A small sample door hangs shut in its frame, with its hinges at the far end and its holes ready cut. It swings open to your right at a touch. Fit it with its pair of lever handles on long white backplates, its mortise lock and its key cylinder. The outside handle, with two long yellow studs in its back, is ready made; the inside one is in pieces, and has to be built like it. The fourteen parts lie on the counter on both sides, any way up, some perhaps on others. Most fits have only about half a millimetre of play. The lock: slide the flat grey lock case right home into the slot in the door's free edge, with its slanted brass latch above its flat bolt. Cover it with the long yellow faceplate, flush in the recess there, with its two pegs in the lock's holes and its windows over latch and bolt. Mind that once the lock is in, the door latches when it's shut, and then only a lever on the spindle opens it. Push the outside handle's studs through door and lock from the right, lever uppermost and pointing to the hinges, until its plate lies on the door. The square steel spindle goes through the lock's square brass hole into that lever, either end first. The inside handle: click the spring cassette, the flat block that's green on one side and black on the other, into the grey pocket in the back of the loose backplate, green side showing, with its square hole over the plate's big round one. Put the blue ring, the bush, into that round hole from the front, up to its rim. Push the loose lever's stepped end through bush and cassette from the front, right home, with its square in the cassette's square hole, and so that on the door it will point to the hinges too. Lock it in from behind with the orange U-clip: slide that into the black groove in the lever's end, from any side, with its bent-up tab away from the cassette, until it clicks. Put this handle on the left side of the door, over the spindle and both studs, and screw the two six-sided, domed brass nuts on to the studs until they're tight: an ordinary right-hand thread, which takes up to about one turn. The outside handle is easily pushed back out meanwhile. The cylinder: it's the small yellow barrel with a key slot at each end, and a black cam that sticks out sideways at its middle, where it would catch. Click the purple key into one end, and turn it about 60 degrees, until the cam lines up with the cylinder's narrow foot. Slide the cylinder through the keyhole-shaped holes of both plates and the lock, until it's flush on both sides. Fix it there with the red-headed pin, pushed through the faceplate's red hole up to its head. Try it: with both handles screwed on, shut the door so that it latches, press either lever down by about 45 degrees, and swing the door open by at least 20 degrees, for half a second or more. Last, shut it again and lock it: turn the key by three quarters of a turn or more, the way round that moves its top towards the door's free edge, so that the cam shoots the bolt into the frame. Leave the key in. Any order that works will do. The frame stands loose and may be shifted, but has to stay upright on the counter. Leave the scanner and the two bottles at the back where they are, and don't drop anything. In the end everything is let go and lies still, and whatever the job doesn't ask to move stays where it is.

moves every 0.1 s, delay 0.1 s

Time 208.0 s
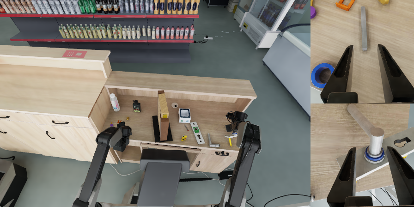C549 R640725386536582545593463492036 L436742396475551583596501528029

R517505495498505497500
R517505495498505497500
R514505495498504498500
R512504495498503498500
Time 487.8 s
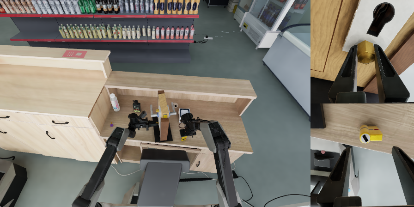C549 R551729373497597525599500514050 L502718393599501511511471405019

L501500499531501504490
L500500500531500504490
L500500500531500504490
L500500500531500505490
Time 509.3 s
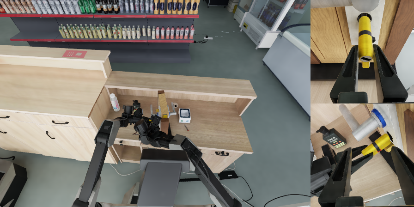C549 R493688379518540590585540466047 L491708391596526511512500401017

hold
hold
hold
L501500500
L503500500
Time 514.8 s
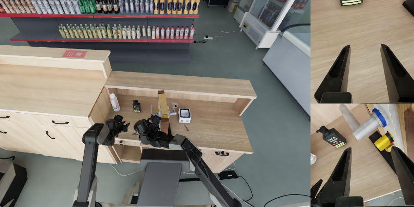C549 R493688379518540590585540466047 L439728401530545584595494470036

L468513504497483502500
L468513504497483502500
L467514504497482502500
L467514504497482502500
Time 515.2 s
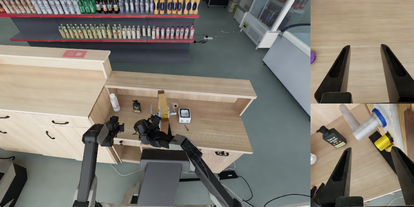C549 R493688379518540590585540466047 L427734403506549587600496495036

L468513504496482502500
L470512504497484502500
L475508504498487502500
L479508503498489502500
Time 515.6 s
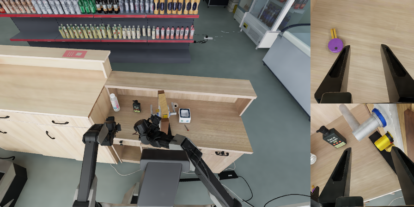C549 R493688379518540590585540466047 L417738404488553584599499515036

L488504503499494501500
L490503502500495500505
L488504502500494501505
L487505502499494501500
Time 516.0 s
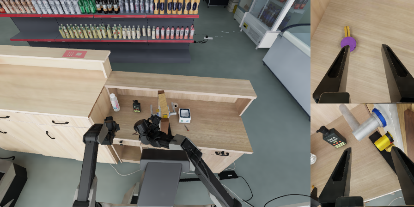C549 R493688379518540590585540466047 L413739405480553582597500524040

L489504501499495500500
L490502502500495500500
L490502502499495501500
L491503501499496501500
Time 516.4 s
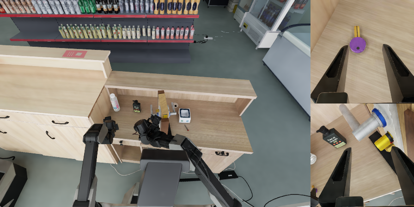C549 R493688379518540590585540466047 L409741405474555580595501530041

L492502501500497501500
L494501501
L496501501
L497500501
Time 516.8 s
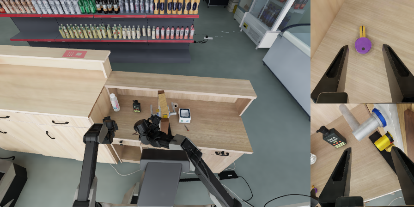C549 R493688379518540590585540466047 L408741406472555579595502532041

L497500501
L497500501
L497499501
L498500500
hold
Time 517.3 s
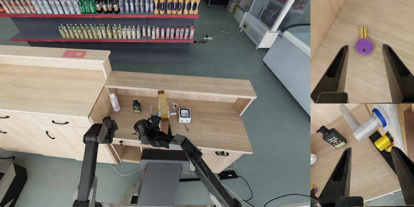C549 R493688379518540590585540466047 L408741406472554579595502532041

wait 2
L499506504
L498511507499500499500
L498511505
L498509504
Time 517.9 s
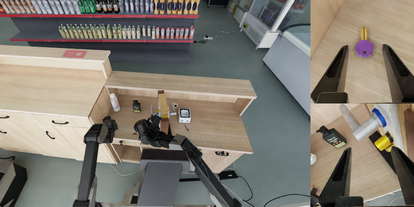C549 R493688379518540590585540466047 L407745408472555578594502533041

L499508504
L500508504
L500507502
L500506503
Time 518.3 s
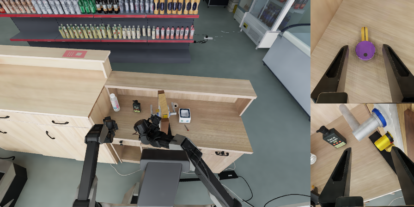C549 R493688379518540590585540466047 L406747409472555578594502533041

L500506503
L500507503
L500505501
L500503500
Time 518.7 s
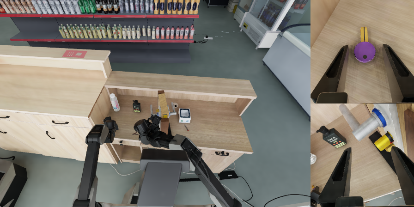C549 R493688379518540590585540466047 L406749410472555578594502533041

hold
L501501500500501500480
L501501500500501500480
L500501500500500500490
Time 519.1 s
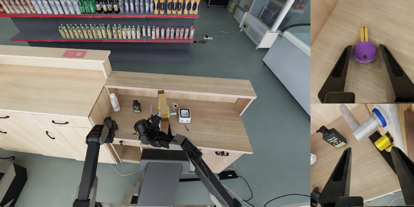C549 R493688379518540590585540466047 L406749410472555579594501533025

hold
hold
hold
L501501499500500500475
hold
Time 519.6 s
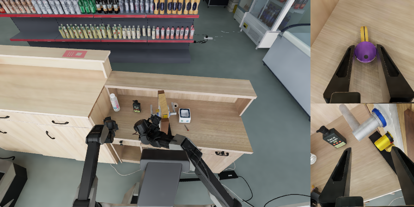C549 R493688379518540590585540466047 L406749410472555579594501533025

hold
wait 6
R501505498503503507500 L501485500
R502510496505506514500 L501471499499501500490
R504515493505506514500 L512463500502508502490
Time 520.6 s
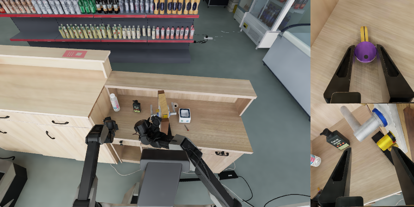C549 R493690379517538591579550464047 L406747409472557577594502533025

R503514493505505514500 L522463500506514503490
R503515494504505514500 L526477495505516504490
R504516494504506514500 L529486494504517504490
R504516494505506514500 L529488494505517504490
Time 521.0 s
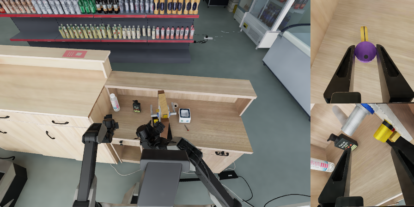C549 R495695376517534593560571463047 L416736407490549586599506509025

R503518493504505513500 L528487494505516504490
R503520493504505513500 L527486494505516504490
R503519493504506513500 L528485495505517504490
R503519493504506514500 L527486495505517504490
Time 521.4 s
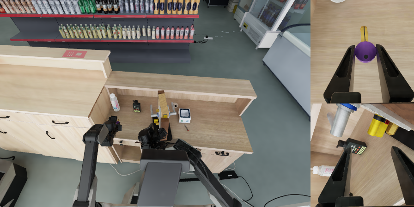C549 R495701374518530594540585465047 L427732405509543590598512485025

R503519493505505514500 L528486495505517504490
R504519494505505513500 L527486495506517504490
R504520493504506513500 L527486494506517504490
R503519493504506513500 L527487494505516504490
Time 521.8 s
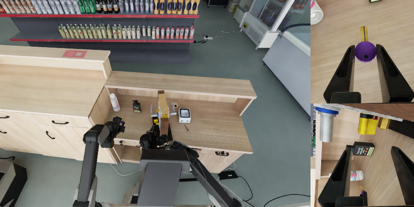C549 R497706373520527594520593470047 L437728402526539588592518465025

R503519493504505513500 L528487494504516505490
R502514495502503507500 L528485495505517505490
R501508497 L528484496506517504490
R500502499 L526485496506517504490
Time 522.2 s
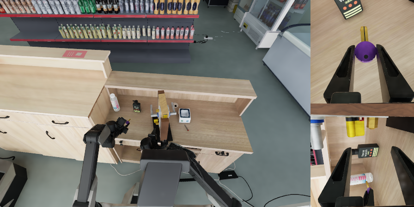C549 R497711371521525594508596473047 L448724399545536582579527445025

L527485495505517504490
L527484496506516504490
L528483496506517504490
L528484496506517504490
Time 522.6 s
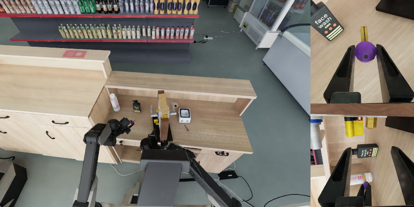C549 R497711371521525594508596473047 L460719395564534569559536428025

L527483497506517503490
L527484496506517504490
L527484496506517504490
L527483496506516504490
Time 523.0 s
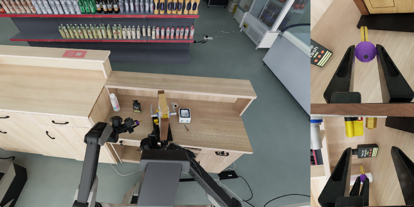C549 R497711371521525594508596473047 L469716393576534556541543419025

L524484497505514503490
L518487498504510502490
L514489499504508502490
L513491499503508502490
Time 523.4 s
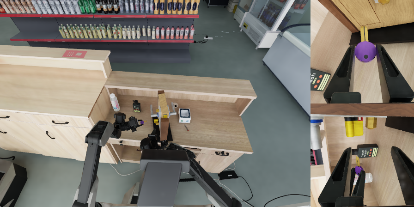C549 R497711371521525594508596473047 L476713391583535544524548416025

L513491499503507501490
L511491500503506501490
L509494499502505501490
L508495500502504500490
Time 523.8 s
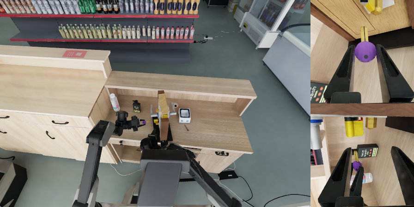C549 R497711371521525594508596473047 L480711390586535538517551415025

L506496500501503500490
L507496501
L508496502
L507496501
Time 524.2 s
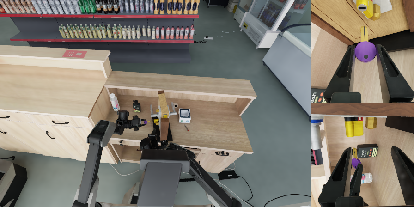C549 R497711371521525594508596473047 L482710390586535536515551415025

L503498501
L501497501
L501497501
L501497501
L501497501
L501498501
hold
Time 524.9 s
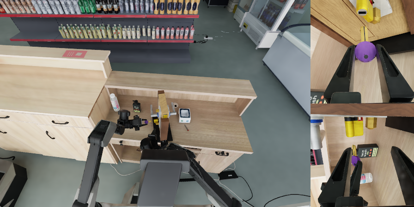C549 R497711371521525594508596473047 L483710390586535536515551415025

hold
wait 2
L502497500500502502490
L504495500499504503490
L506493502499504501490
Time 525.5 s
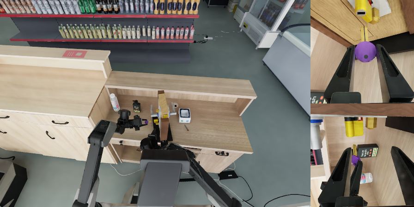C549 R497711371521525594508596473047 L483710390586538534512550414025

L506494503500503500490
L506498502
L506501501499500501490
L504502500
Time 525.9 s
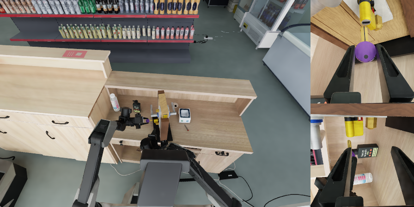C549 R497711371521525594508596473047 L486708391587538532510550414025

hold
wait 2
L500502500
L501502500
L502501500
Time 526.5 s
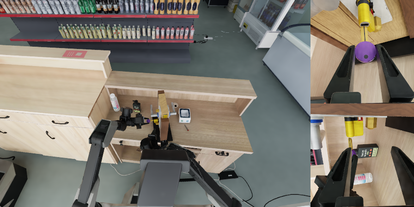C549 R497711371521525594508596473047 L486708391587539532509550414025

L503500500501500499490
L503500501
L503501500
L503502499
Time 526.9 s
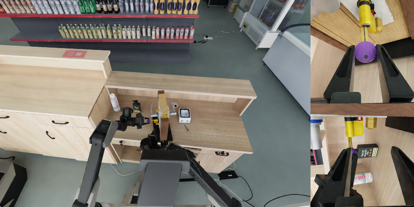C549 R497711371521525594508596473047 L487709391587538532510551414025

L503501499
L504501500
L505501500499501500490
L505501500
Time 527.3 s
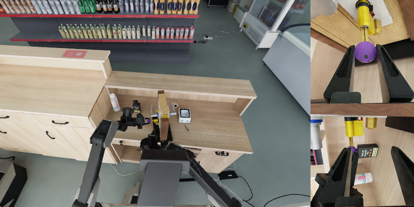C549 R497711371521525594508596473047 L488708391587538531509550414025

L500500500
L500500500
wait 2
L502499501
L505499501502499500490
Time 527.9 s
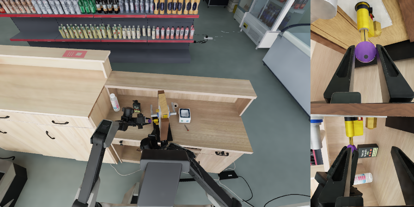C549 R497711371521525594508596473047 L489708391587538531509550414025

L506500501
L507500501502499500490
L506499501
L505498501
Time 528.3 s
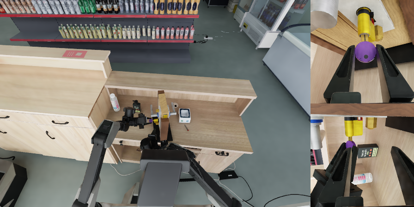C549 R497711371521525594508596473047 L491708391587537533510552415025

L505498500501500500490
L505498499
L506497498501501499490
L505497498
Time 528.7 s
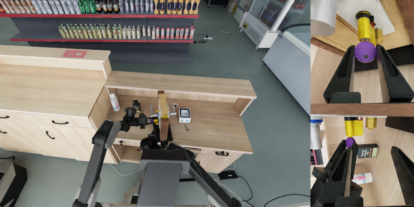C549 R497711371521525594508596473047 L492708391586538533510552415025

L506498498501502499490
L508497497
L509496497
L511496496501503499490
L512495496501503499490
L514495495501503498490
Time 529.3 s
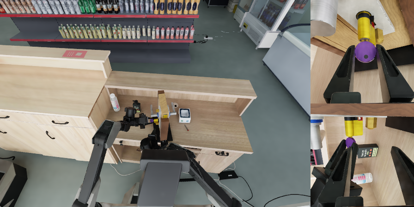C549 R497711371521525594508596473047 L492708391586538533510552415025

L500500500500500500490
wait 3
L501499499500500500508
L501500499
L501500499500500500520
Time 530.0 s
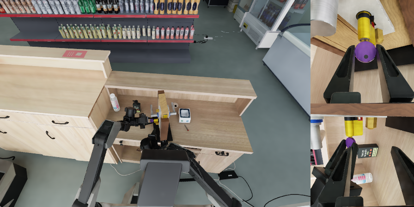C549 R497711371521525594508596473047 L492708391586538533510552415025

L501500500500500500519
L500500500500500500511
hold
hold
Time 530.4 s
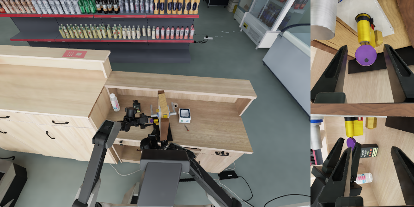C549 R497711371521525594508596473047 L493708391587538533509552415044

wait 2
L498500501493500496500
L497499501486499493500
L498500501484498492500
L497501502484498492500
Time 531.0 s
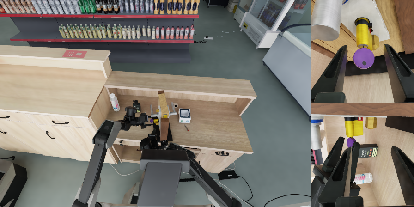C549 R497711371521525594508596473047 L493707390590535527515534407044

L498501501484499492500
L498501501484499492500
L498500502484499492500
L498501502484499492500
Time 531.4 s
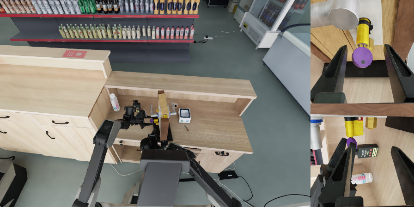C549 R497711371521525594508596473047 L493707390593531521518512402044

L497501502484499492500
L497501501484498492500
L498500502485498492500
L498500501485499492500
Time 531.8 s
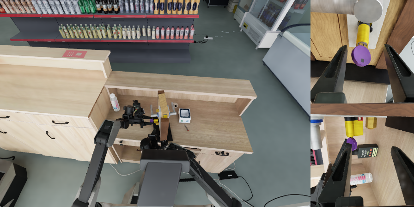C549 R497711371521525594508596473047 L493706391596525515520482404044

L498502501484499492500
L498502501484499492500
L498502500484499492500
L498502500485499492500
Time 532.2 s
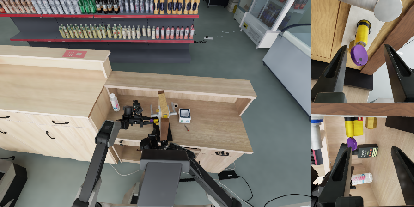C549 R497711371521525594508596473047 L493706391598517512518457412044

L497501501485499492500
L497503500484499492500
L498503500484499492500
L498504500484499493500
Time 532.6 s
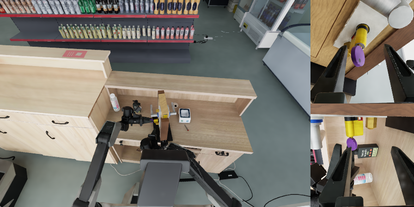C549 R497711371521525594508596473047 L492705391599509510514435425044

L498503500484499493500
L498502499484499492500
L497503499485499492500
L498504499485499492500
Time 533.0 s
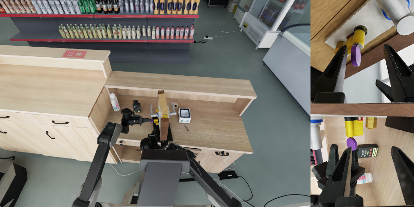C549 R497711371521525594508596473047 L492705391599502511508420441044

L498504500491500495500
L499504499
L499502500
hold
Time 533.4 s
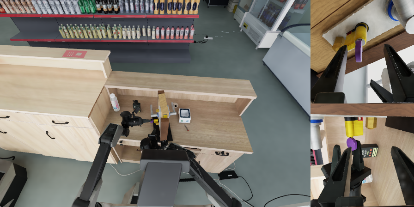C549 R497711371521525594508596473047 L492706391599499511505415448044

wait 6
L502500500500499501500
L505500500499499503500
L507499500
L505498499500500501462
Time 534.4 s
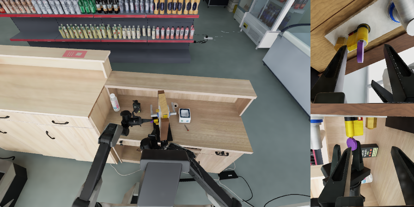C549 R497711371521525594508596473047 L491706392599501512507414449044

L503500499500500500462
L503501499500500500476
L502501499
L502500498
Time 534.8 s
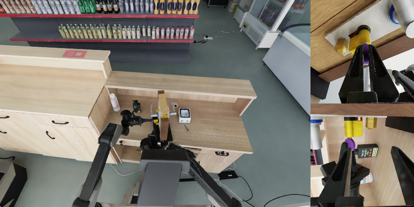C549 R497711371521525594508596473047 L492706392599501513508415449005

L502500498
L502500499
L502500499500500500490
L502500499
L502499499
L502500499
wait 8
L501500499520501503496
L501500499540501506496
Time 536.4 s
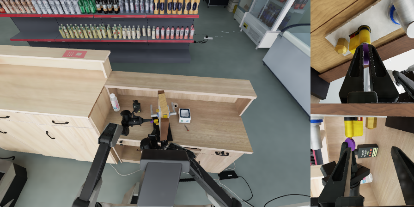C549 R497711371521525594508596473047 L492706392599501513509422438005

L501500500544500507496
L501501500544500507496
L501501500544500507496
L500501501544500507496
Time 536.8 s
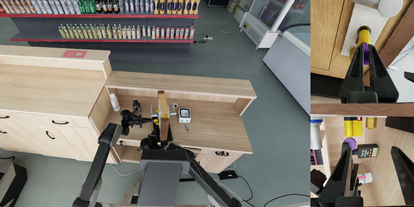C549 R497711371521525594508596473047 L492706391599500512512481402005

L500501501524499504496
L494501503504499501496
L493502503
L493501503
